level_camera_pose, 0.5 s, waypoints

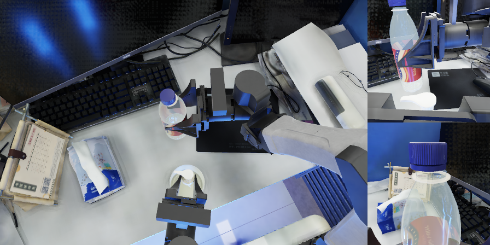R -31 607 265, -100 7 -3, -3 -5 100, 49. L 10 640 127, 13 13 98, 99 2 -14, 27. Camera 754, 0 92 39, 100 0 0
R492652316400507497497495600049 L502660282513513598599502486027

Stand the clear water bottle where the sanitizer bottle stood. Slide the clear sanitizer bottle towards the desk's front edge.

R488661310401500485485502599030 L502660281513514598599502487011
